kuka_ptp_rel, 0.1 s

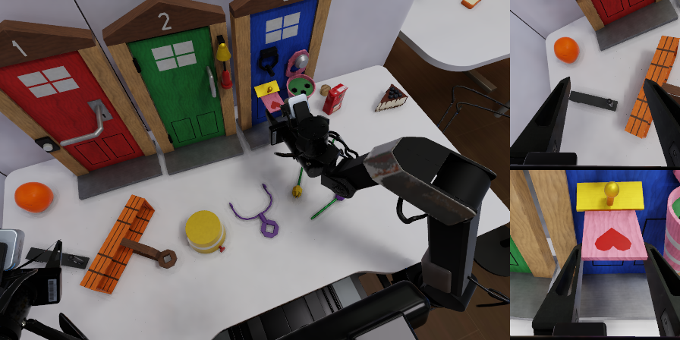R joints 30 121 -52 -58 -25 6, 485 -136 143, 99 6 -15, 6 -100 0, 44. L joints 0 66 -65 29 1 27, 269 340 268, 86 2 -51, -21 -90 -39, 62. Camera 66 70 677, 46 -16 -88, -34 -94 0

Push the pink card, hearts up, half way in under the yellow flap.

R: PTP_REL {A1 -0.40, A2 0.72, A3 -1.52, A4 0.83, A5 0.42, A6 -0.08}
R: GRIP(0.0)
L: GRIP(62.6)
